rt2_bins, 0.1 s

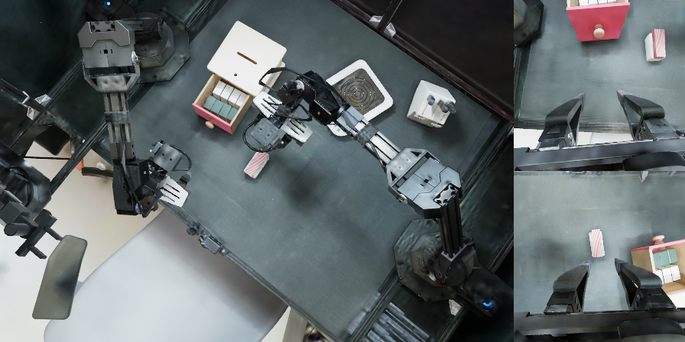R -34 45 114, -52 6 -85, 5 100 4, 40. L -223 185 81, 59 8 -80, 10 -99 -2, 56. Camera -243 -85 1218, 12 9 -99, 61 -79 0

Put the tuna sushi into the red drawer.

0 126 128 126 129 129 132 88 128 128 128 128 128 128 26
